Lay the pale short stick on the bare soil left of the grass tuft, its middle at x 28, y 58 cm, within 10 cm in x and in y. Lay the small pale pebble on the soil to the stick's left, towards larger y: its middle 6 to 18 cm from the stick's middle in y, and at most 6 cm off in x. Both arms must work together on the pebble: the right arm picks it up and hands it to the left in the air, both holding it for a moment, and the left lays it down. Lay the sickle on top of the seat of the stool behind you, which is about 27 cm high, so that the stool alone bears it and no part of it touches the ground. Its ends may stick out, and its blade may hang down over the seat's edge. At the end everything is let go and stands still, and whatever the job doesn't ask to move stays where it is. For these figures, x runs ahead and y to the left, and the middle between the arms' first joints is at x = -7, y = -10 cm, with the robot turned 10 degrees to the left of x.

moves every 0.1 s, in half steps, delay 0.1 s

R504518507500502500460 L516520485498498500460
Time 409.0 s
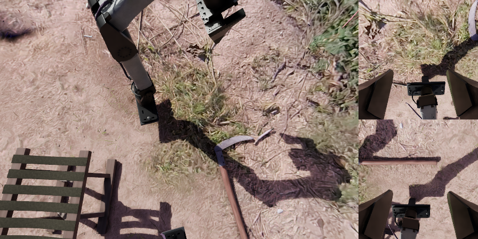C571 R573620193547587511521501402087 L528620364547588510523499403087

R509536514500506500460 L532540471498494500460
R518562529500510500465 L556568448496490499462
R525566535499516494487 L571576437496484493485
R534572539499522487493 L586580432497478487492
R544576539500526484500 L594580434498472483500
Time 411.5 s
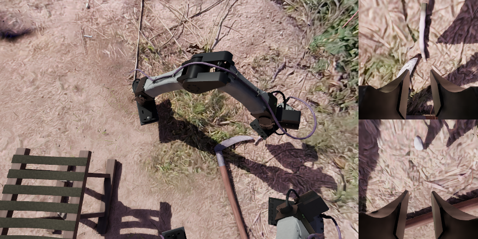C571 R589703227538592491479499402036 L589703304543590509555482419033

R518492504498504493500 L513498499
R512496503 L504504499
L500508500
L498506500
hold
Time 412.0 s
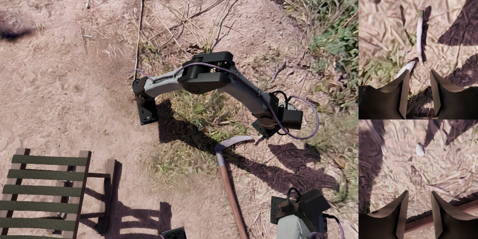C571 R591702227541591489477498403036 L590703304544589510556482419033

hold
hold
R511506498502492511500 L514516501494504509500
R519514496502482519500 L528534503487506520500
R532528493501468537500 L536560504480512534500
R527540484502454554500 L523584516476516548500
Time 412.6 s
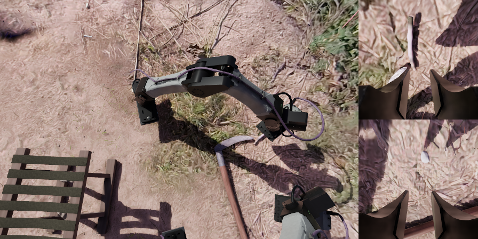C571 R598703229540591491482499402036 L599705301544590505555477420033

R522550478501446566500 L494586523480514549500
R507554479501438572500 L464578520485514544500
R479554483503446566500 L442556509491512537500
R456550485503456556500 L451536501492512527500
R436540485503470546500 L455536500495510521500
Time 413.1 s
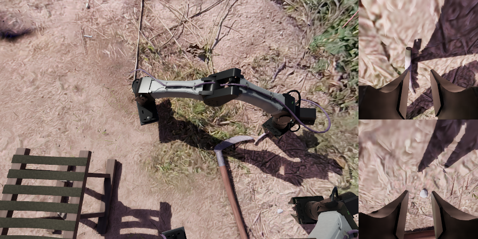C571 R612713227517599497508495400036 L605716305532595497556479420033

R443532490504480534500 L459542500495508519500
R454524493504488526500 L459542500495508519500
R463522493506492520500 L458540502495508519500
R466516494506494518500 L458540502495508519500
R466512494506496518500 L459540500495508519500
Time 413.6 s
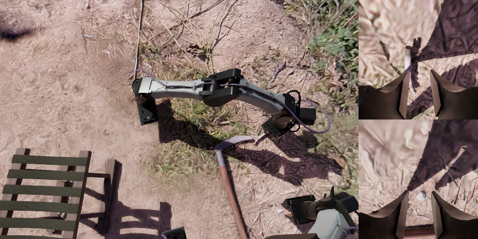C571 R609717226509600497515495401036 L604717305532595497555479419033

R468510495506496518500 L457540500495506519500
R468510495506496518500 L457542500495506519500
R468508495505496515500 L461540499495506519500
R468506495505496515500 L461538499498504518500
R472504495505498514500 L463536501500504518500
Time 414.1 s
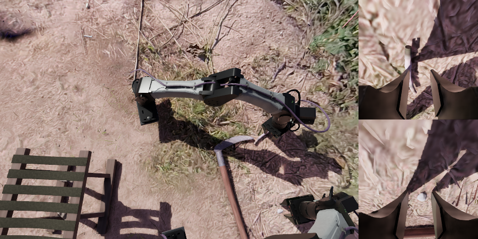C571 R608718226507600498516497401036 L604717305531595494554477419033

R475506494503498513500 L464536504502502517500
R481504495502498509500 L464536504502502517500
R486506497499498506500 L464536504505500515500
R490506500 L465536502505500515500
R492504498 L464536504505500515500
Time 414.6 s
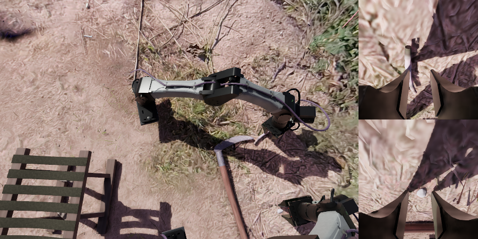C571 R606718226502600500517499401036 L604717305531595493553477419033

R494504499 L464536504505500515500
R496504499 L464536504505500515500
L465536502505500515500
L464536504505500515500
R500500500 L500500500500500500500
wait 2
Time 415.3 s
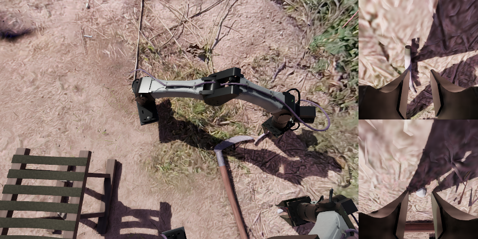C571 R604719225501600499517499401036 L604717305531595493553476419033

hold
R504498501
R504498501
R504498501
R503498503
R503498503
R504498501 L498496500501500502500
L496490501503500505500
L483488502504500509500
L472488506504500511500
L466496506505500514500
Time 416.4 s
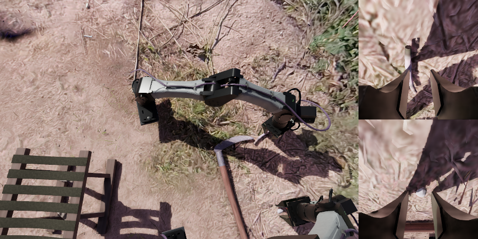C571 R604719225501600499517499401036 L604717305529595493554478419033

L463504508505500514500
L466508506504500511500
L472512504504500509500
L484512500
L507494498
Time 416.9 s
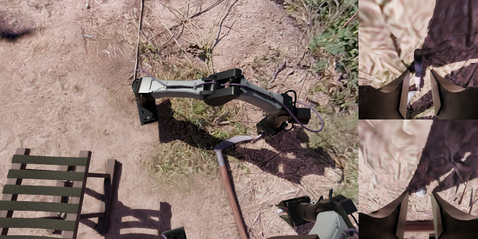C571 R604719225501600499517499401036 L598721306521598494555483418033

L507494498
L507494498
L507494496
L507492496
L507494498
L507494498
L507494496
L505494495
L505494497
L505494497
L505494497
L505494497
L505494497
L505494497
L505494497
R499508496504500501495 L505496497501500496495
R499518494506500501495 L505496495501500496495
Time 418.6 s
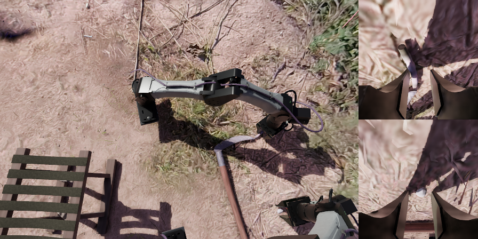C571 R604719225501600499517499401034 L598721306521598495555483418032

R497518495504500501494 L505496495499500496494
R498518493502500500494 L505496495499500496494
R498518491500500500494 L508496494499500496494
R498518489500500502494 L508496492499500496494
R499516487498500501494 L510494492497500495494
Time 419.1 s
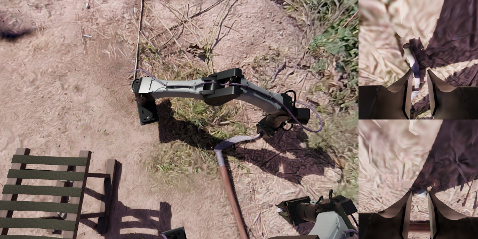C571 R604719227500600503517503401024 L597722307521598496556485418022

R499516487498500501494 L511494490497500495494
R498516489498498501494 L511494490497500495494
R498516491498498501494 L513494491497500495494
R498516493498498501494 L513494491498500493494
R498516493498500501495 L513494491498500493495
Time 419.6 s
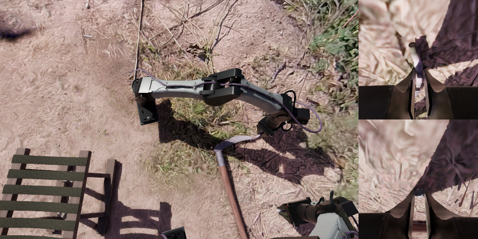C571 R604719226500600503517503401016 L597722307520598496555485418013

R497516495498500500495 L519490505496500493495
R497516495498500500495 L529486515496500491495
R495494495498500500507 L534478522496500489507
R494478492 L539472528495500488500
R494466492 L540468530497500487500
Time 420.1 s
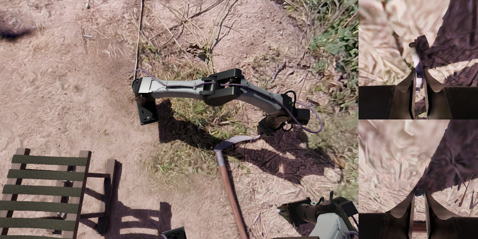C571 R604719226501600503517503402016 L597722306521598495554484417012

R492442492 L536442539497498487500
R492418492 L529420550498498489500
R492418492 L528422548498496489500
R492424492 L527422541498496489500
R494436492 L527424531500498490500
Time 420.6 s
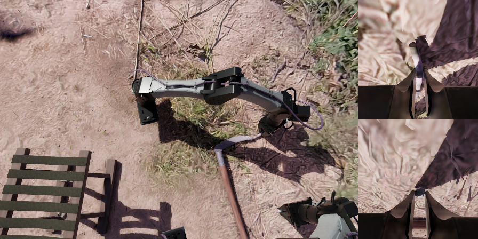C571 R604715226502600503517503402016 L598721309521597494554483418012

R492448492 L526422527501498488500
R492450492 L526424527501498488500
R494450492 L522432528500498490500
R496454493 L521434525500498490500
R497466495 L522438520500498490500
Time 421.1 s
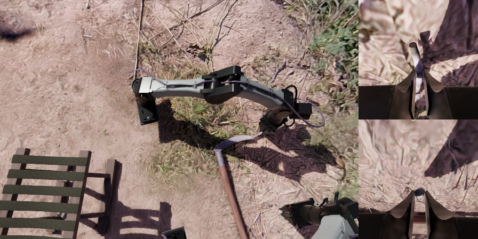C571 R603711225501600502517502402016 L599718311522597494554483418012

R501482496 L519452509500500492500
R500496498 L511474498
L497500495
R502504500 L489518495
R501504502 L491518496
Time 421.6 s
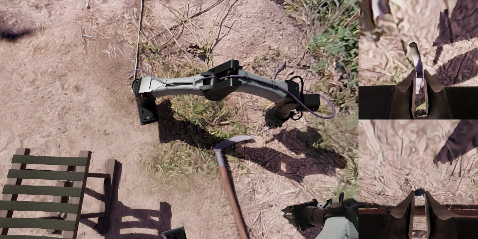C571 R603708224501600502517502401016 L603710313527596494554479418012

R501504502 L495516497
R501506502 L497516497
R502506500 L497516497
R501504502 L496514499
R500506500 L498514500
R500506500 L498514500
R500506500 L498514500
R497486512507502498500 L491498520500496500500
R492468523514504495500 L484482539500492500500
R486440548529508489500 L471462577500486500500
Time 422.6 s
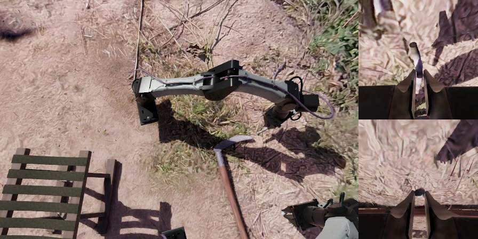C571 R603708224501600502517502401016 L598714314521598494555483418012

R480412573547510484500 L485418614498480489500
R482406603564510480500 L494402647499476479500
R485412622576508481500 L497412660500476475500
R481430633582506485500 L485442657501478480500
R477442640585502487500 L476468651500480484500
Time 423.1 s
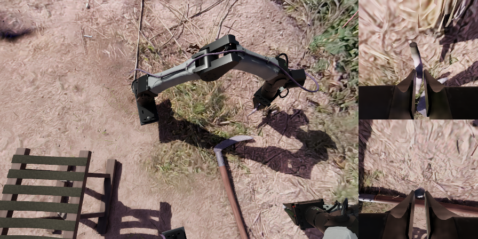C571 R598693235511595529512528405016 L589706342521598499568485428012

R474438644589498488500 L468480644499482485500
R479426647592494487500 L467476646499484485500
R483412650593488487500 L472466650502484484500
R480404654593482487500 L474460652504482482500
R474400652591472489500 L470462651504482484500
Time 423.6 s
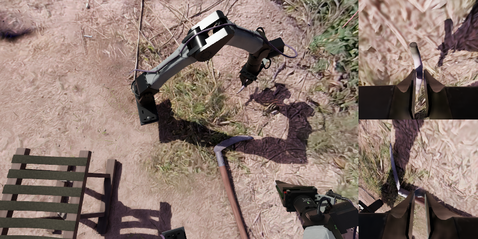C571 R593688256513573567513565426016 L579708372520598501579484441012

R467398646588464492500 L464466650503484486500
R462396641586456494500 L462468649503484486500
R456410631581450499500 L464468652505484487500
R452430622571442503500 L465472654505484489500
R452432616567438504500 L462484651502484492500
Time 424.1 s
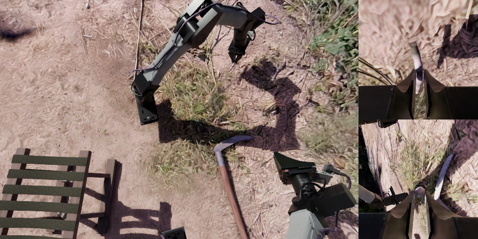C571 R588675281498538593525590464016 L571704404526596508586481453012

R452426606564436501500 L449508644496484499500
R448424597562436498500 L437526633493484504500
R449438574552442498500 L443550608490486506500
R452452554542448498500 L453566583490490506500
R459468525527462498500 L471574544491496504500
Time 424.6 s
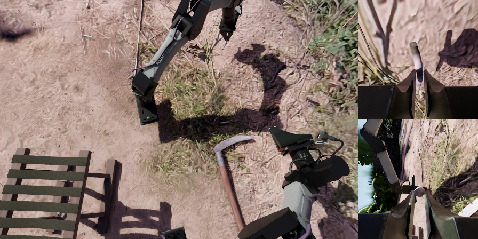C571 R584665301470507595528596502016 L562708435527595514591479465012

R468478505517474496500 L484574517491502504500
R473488493511482496500 L494558501493504502500
R479498495507486496500 L501542502
R481504495505486495500 L503528505
R482508496505488497500 L504524509
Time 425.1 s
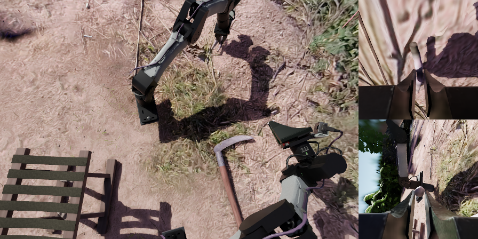C571 R582661302464501593527596510016 L560719437524597510592481466012

R486510497505490497500 L504518509
R490510500503494497500 L502514507
R493504502 L501512506
R495496503 L499510506
R500496502 L499510504
